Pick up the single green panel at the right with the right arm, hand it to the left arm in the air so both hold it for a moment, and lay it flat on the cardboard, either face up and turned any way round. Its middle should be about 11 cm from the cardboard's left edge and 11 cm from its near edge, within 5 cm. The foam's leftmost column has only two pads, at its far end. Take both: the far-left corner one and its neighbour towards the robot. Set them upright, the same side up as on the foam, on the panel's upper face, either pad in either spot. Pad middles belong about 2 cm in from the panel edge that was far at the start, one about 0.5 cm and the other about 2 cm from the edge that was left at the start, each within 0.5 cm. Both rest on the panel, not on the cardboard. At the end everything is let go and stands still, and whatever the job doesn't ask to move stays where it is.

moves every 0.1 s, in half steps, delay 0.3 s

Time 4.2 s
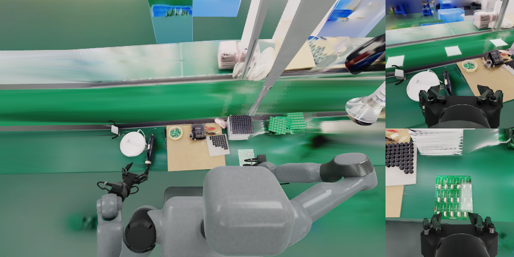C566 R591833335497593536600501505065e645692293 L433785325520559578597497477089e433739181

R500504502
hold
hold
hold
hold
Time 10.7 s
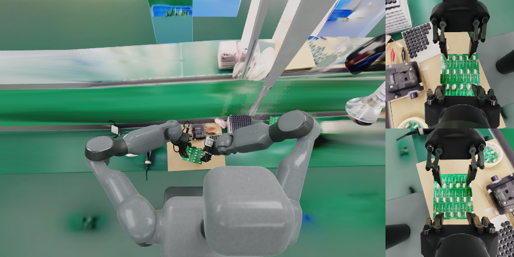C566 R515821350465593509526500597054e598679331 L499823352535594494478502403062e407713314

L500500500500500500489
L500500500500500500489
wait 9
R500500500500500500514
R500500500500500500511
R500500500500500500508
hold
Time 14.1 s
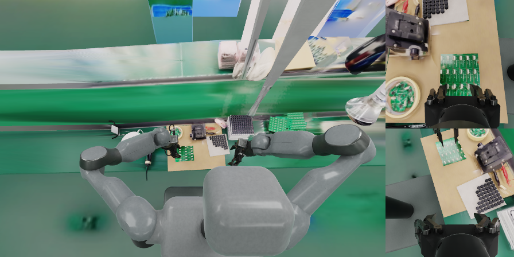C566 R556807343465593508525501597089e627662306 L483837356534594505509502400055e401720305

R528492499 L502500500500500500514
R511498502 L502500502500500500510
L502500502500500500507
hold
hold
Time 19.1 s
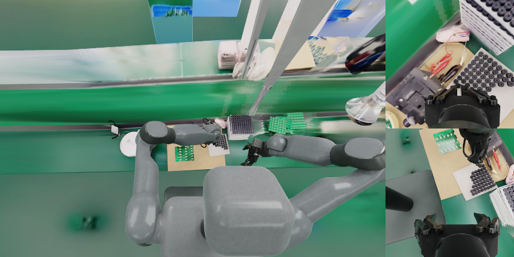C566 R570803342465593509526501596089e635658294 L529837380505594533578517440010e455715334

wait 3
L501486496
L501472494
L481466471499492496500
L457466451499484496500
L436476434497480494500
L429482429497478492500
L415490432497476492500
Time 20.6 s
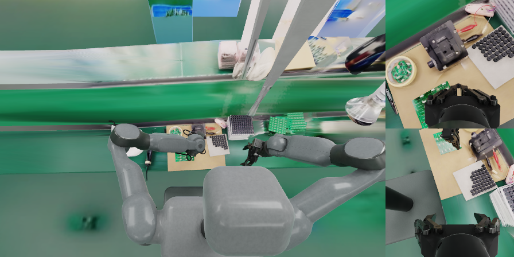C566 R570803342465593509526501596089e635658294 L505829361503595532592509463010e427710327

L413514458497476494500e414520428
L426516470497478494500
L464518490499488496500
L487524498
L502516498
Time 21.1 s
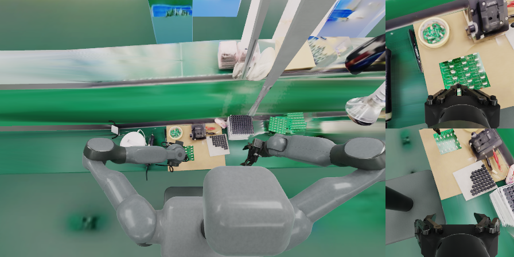C566 R570803342465593509526501596089e635658294 L481832347501596530599504485010e405712313

L498508498
hold
hold
hold
hold
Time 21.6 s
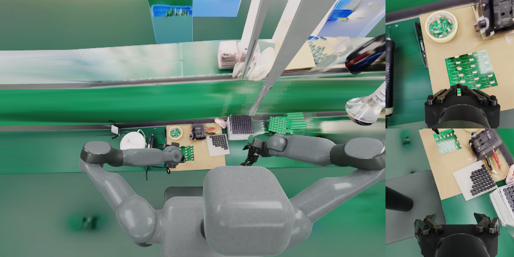C566 R570803342465593509526501596089e635658294 L478834347501595530599503488010e403714310

L500510500
L500518500
L498516498
L498510498
L500504500
hold
L500500500500500500513
L500500500500500500513
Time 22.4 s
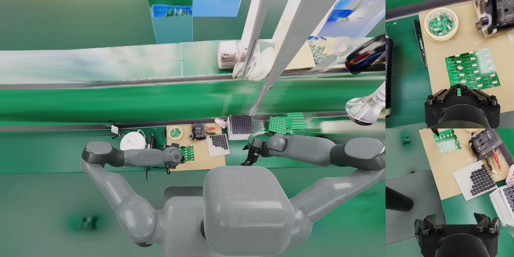C566 R570803342465593509526501596089e635658294 L477837347501595530599503489010e403715310

L500500500500500500510
hold
hold
hold
hold
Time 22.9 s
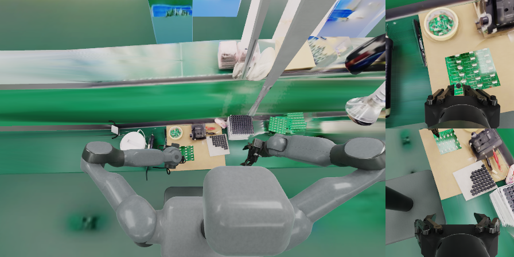C566 R570803342465593509526501596089e635658294 L477837347501595530599503489022e403715311

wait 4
L500486498
L499472496
L524460512502502500492
L548454530502502500492
L577460547506502497494
L588474560508502499500e555526537
L590488561506502499500e565538537
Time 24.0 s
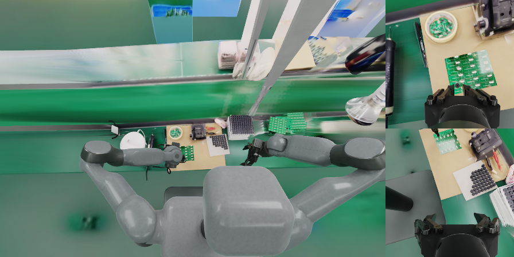C566 R570803342465593509526501596089e635658294 L480833347501596530599503488019e404714312

L590496559504500499500
L588498562506500499500
L588498562506500499500
L586504560506500499500e577536523
L586506560e578542517
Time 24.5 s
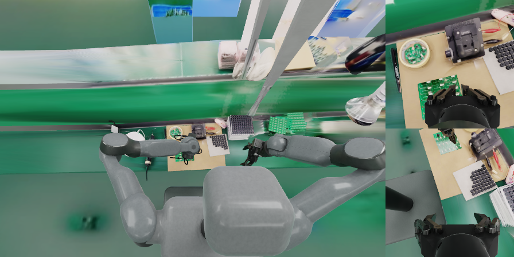C566 R570803342465593509526501596089e635658294 L503828361503594534599502486015e420719322

L574512550504500499500
L563510548
L531518529
L509524519e517526493
L495518509e503522491
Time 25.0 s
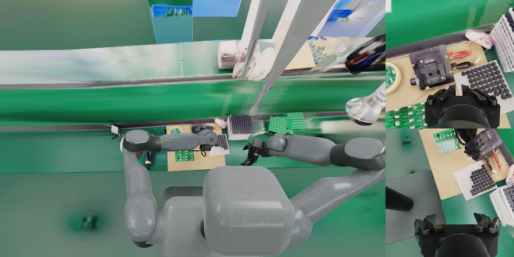C566 R570803342465593509526501596089e635658294 L524829375504592538599502485015e439726328

L498506500
hold
hold
hold
L503504504
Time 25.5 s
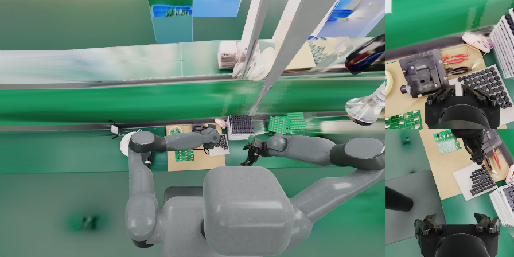C566 R570803342465593509526501596089e635658294 L527833378504592539599502486015e444730327

L505510507
L505510505
L500510502
L500508502
L500508500
L500510500e501518492
L498512500e500520490
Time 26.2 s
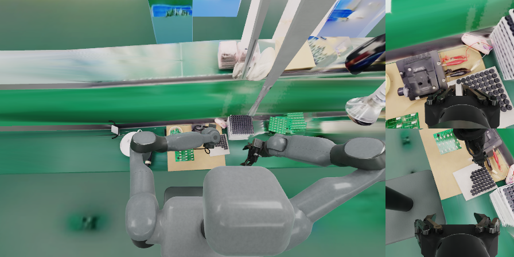C566 R570803342465593509526501596089e635658294 L528834379504592539599502486015e445730327

L501508504
L502504510
L502502512
L504502510
L502502510
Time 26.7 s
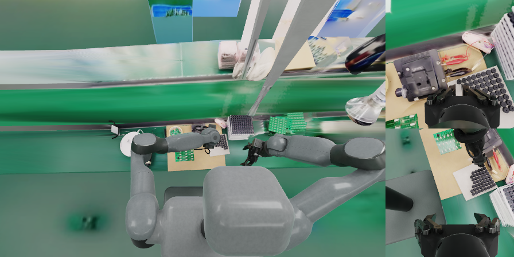C566 R570803342465593509526501596089e635658294 L528836380504592539599502486015e446733326

L503502508
L501500506
Le499510496
Le499510494
hold
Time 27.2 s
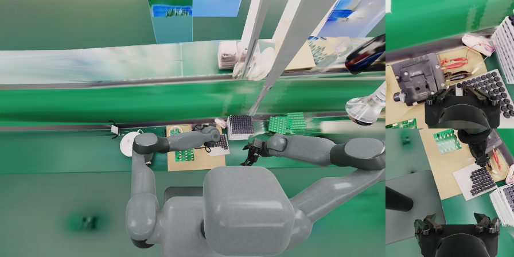C566 R570803342465593509526501596089e635658294 L528837382504592539599502486015e447733326

hold
hold
L498500500500500500494
L498500500500500500494
hold
hold
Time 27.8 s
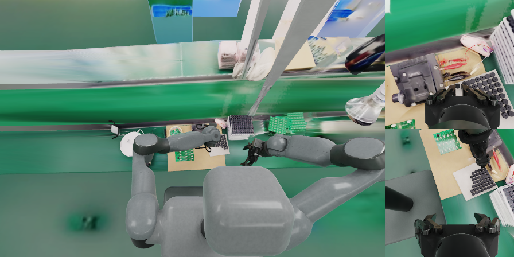C566 R570803342465593509526501596089e635658294 L529837382504592539599502485014e447734326

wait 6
L502486498
L501472494
L482464469502504500500
L462464444502506500500
L438476426500508500500
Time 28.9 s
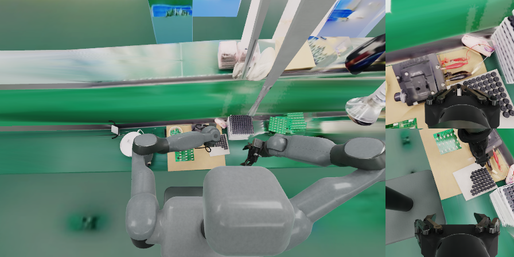C566 R570803342465593509526501596089e635658294 L528836381503592538599502486010e445734325

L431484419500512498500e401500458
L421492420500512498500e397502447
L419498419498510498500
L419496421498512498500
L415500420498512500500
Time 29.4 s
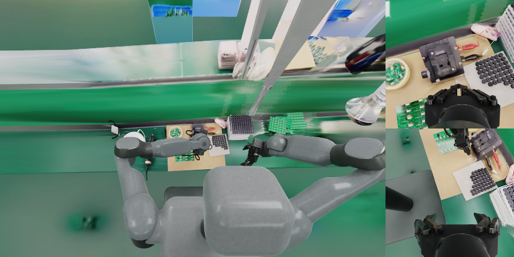C566 R570803342465593509526501596089e635658294 L513829368505592540598503480010e426731320

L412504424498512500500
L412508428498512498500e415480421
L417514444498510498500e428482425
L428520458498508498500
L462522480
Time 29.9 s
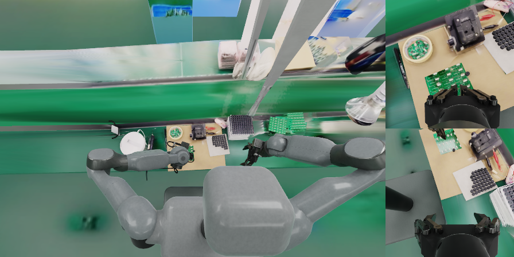C566 R570803342465593509526501596089e635658294 L490829351509592539596503471009e403726305

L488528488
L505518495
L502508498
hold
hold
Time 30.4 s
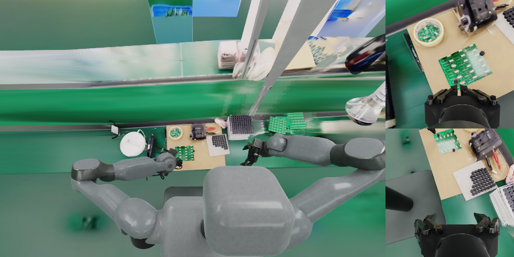C566 R570803342465593509526501596089e635658294 L478834344511592538594502466009e393723294

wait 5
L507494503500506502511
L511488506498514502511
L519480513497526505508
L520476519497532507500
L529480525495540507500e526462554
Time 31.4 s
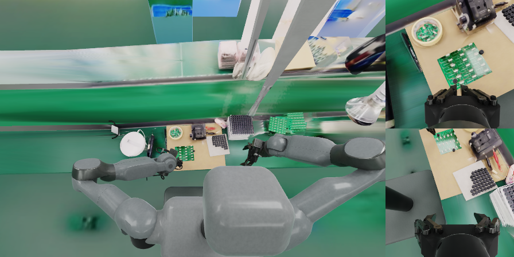C566 R570803342465593509526501596089e635658294 L479834344512592537593502463014e394723296

L531488529493546507500e538454566
L531492537496548511500
L529498536494548511500
L532500533494550509500e583418591
L525500540496550511500
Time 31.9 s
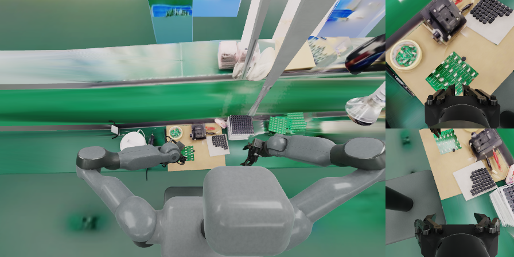C566 R570803342465593509526501596089e635658294 L488830349519595526574504433018e401715307

L523500537496546511500
L522500533496540511500e587446554
L517500529497532509500e581446545
L511498527499526506500
L505512515499512504500
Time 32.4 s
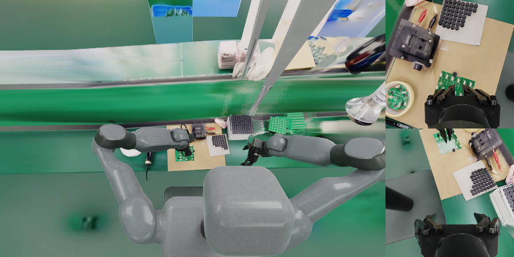C566 R570803342465593509526501596089e635658294 L498830355520597511537502407018e419701325

L506522511e542490517
L505518503e530488511
L495506505
L497498507
hold
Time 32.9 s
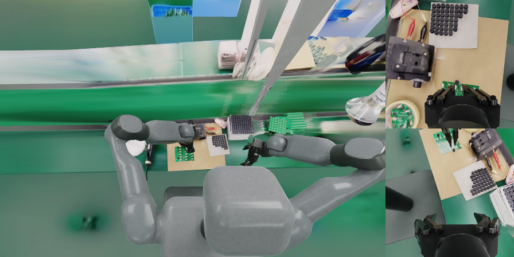C566 R570803342465593509526501596089e635658294 L502832358519598506523501403018e433694332

hold
hold
hold
L502514500
L504530497
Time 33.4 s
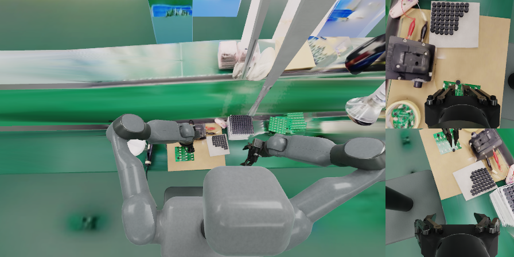C566 R570803342465593509526501596089e635658294 L502833359518598506522502403018e435694333

L510528496
L512518498e537494512
L509508503e532486509
L499502504
L494502503
hold
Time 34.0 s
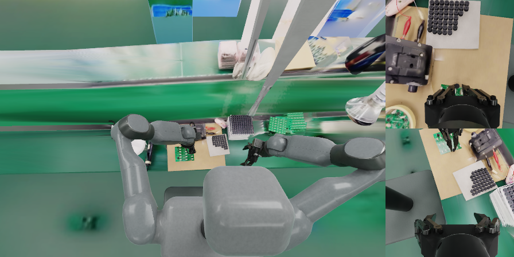C566 R570803342465593509526501596089e635658294 L504837359519598506523502403018e438696334

hold
hold
L500500500500500500490
L500500500500500500490
L500500500500500500493
hold
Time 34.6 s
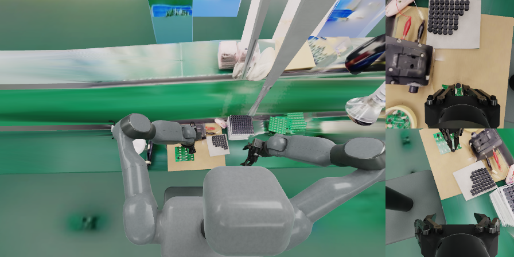C566 R570803342465593509526501596089e635658294 L504838359518598506523502403017e440695334

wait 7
L498486500
L496472499
L487474494502490498500
L481484485503478495500e472478491
L473488474503468495500e463482486
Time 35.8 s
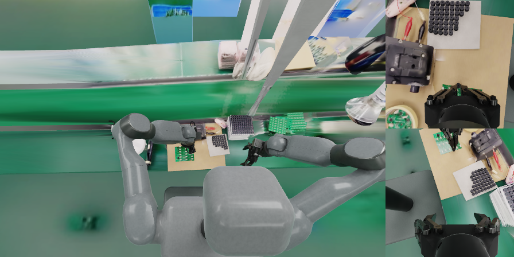C566 R570803342465593509526501596089e635658294 L504836359518598507523502403009e439694334

L469488471505462495500
L466494467505458493500
L471498462505456491500e441508474
L471500462504456489500e446510473
L465500463505458491500
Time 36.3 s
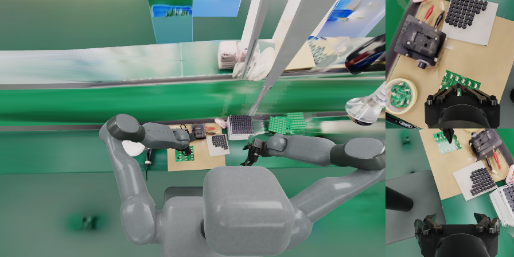C566 R570803342465593509526501596089e635658294 L495832357518597517548506413009e428691330

L461502462505456493500
L467502461505456491500
L473502464503460491500
L472502468503462491500e448538456
L479500475503468493500e455534461
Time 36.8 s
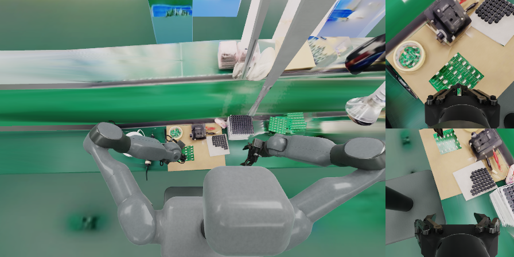C566 R570803342465593509526501596089e635658294 L485832350516594530580506440009e414695322

L484500478503474493500
L500508488501488496500
L501522492
L504516499
L502504502
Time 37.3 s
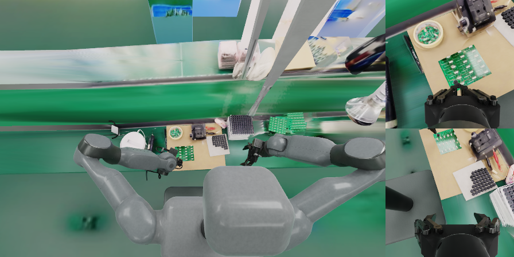C566 R570803342465593509526501596089e635658294 L478833344511592538594503466009e404702314

L504500501
L504500499
L504498499
L504498499
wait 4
L502508500
L502516502
L500514502
L498510502
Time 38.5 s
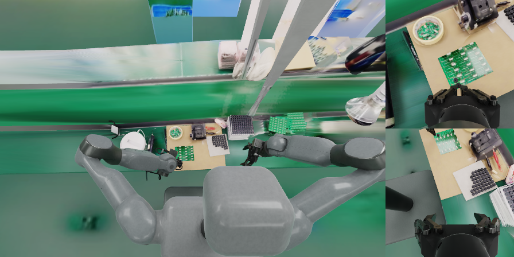C566 R570803342465593509526501596089e635658294 L478835343511592537594502467009e404704314

L500506502
hold
L498502500500500500514
L498500500500500500514
L498500500500498500510
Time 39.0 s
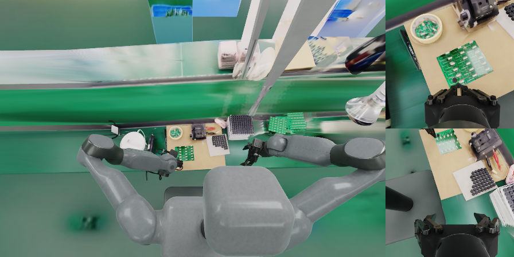C566 R570803342465593509526501596089e635658294 L479837343511592537594502466009e405705315

hold
hold
hold
hold
hold
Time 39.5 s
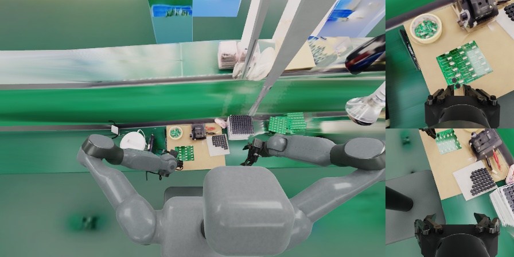C566 R570803342465593509526501596089e635658294 L479837343511592537594502467022e405705314

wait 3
L499486496
L497472492
L495452483
L492442475
L492436465500502500537
L489436459500502500537e453478451
L491448463498502498527e459488452
L497460474500502498509
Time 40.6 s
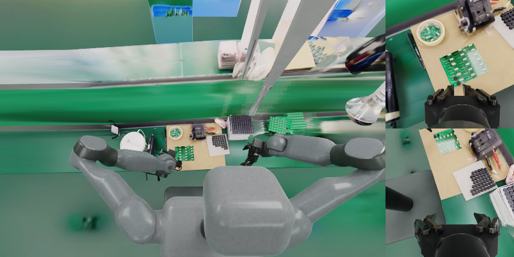C566 R570803342465593509526501596089e635658294 L477827341511592538595502468027e400700311

L500478490
L501492494
hold
hold
hold
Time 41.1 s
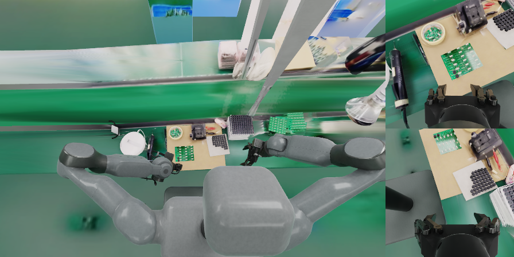C566 R570803342465593509526501596089e635658294 L475817334512592538594502467059e393696303

hold
hold
hold
hold
hold
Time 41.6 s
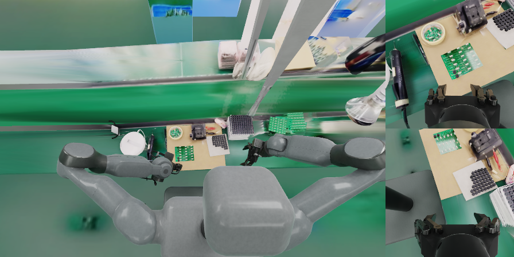C566 R570803342465593509526501596089e635658294 L475817334511592538594502467059e393696303

hold
hold
hold
hold
hold
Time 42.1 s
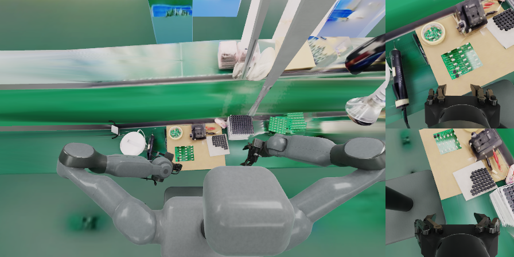C566 R570803342465593509526501596089e635658294 L475817334511592538594502466059e393696303

done
